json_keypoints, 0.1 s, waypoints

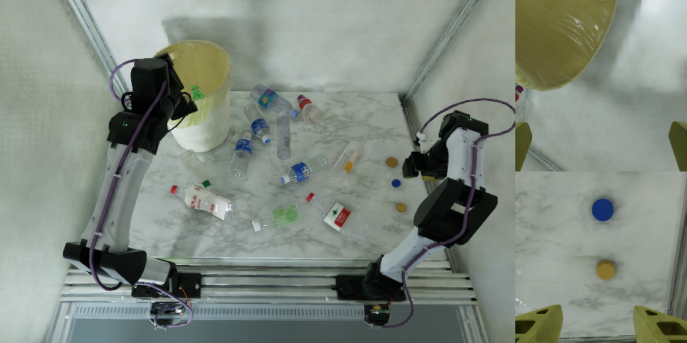R 306 -452 145, -1 1 -100, -8 -100 -1, 47. L 421 238 417, 92 -5 -40, 38 36 85, 87. Camera -119 47 953, 48 -1 -88, 1 -100 1
{"right": {"points": [307.7, -453.7, 265.4, 309.3, -419.0, 145.8, 303.6, -485.8, 145.1]}, "left": {"points": [311.2, 243.8, 464.0, 441.9, 257.6, 462.0, 400.6, 218.5, 371.0]}}

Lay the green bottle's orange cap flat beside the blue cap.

{"done": true}
